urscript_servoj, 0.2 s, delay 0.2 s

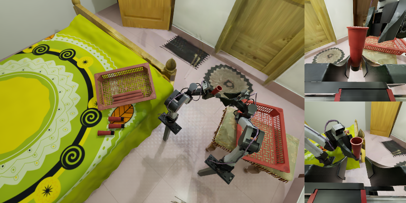R joints 22 108 64 66 -66 29, 358 68 264, 2 99 14, 98 1 -17, 61. L joints 3 79 24 64 48 -7, 355 140 216, 70 -70 11, -71 -71 1, 34. Camera -429 23 1220, 34 35 -87, 72 -70 0
servoj([0.3810, 1.8912, 1.1125, 1.1453, -1.1448, 0.5133]) # right
rq_move(77) # right
servoj([0.0536, 1.3760, 0.4252, 1.1126, 0.8294, -0.1247]) # left
rq_move(154) # left

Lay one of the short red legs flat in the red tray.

servoj([0.4809, 1.9621, 1.2319, 1.0656, -1.0383, 0.4650]) # right
rq_move(74) # right
rq_move(255) # left
